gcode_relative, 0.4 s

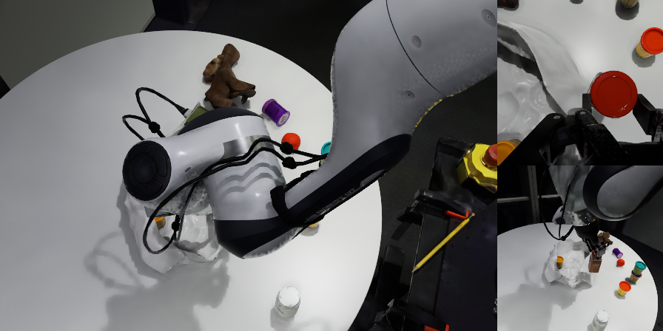R 554 85 193, -12 -43 -90, -97 26 1, 43. Camera 391 425 972, 18 -46 -87, -93 -37 0

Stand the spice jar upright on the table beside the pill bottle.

G91 G1 X-37.8 Y16.9 Z-24.2 A0.2 B0.2 C-2.5 S2.2
